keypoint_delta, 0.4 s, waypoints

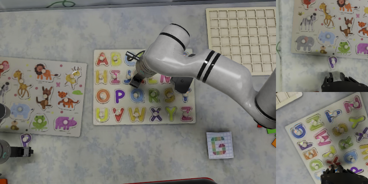R -5 836 222, -20 98 9, -42 0 -91, 19. L -318 823 4, -1 100 0, 100 1 2, 28. Camera 867, 0 98 20, 100 0 0

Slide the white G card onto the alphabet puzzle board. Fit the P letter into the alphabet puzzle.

R483487510497500495501500504 L500500500505500500496500500
